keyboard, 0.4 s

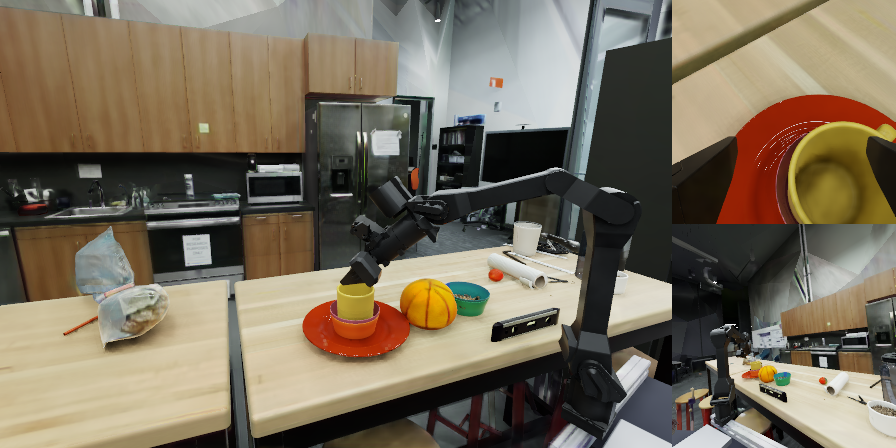R 32 278 671, -69 67 27, 34 -3 94, 68. Camera 444, 0 24 97, 100 0 0

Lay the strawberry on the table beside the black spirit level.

> d5 f2 w17 k1 e3
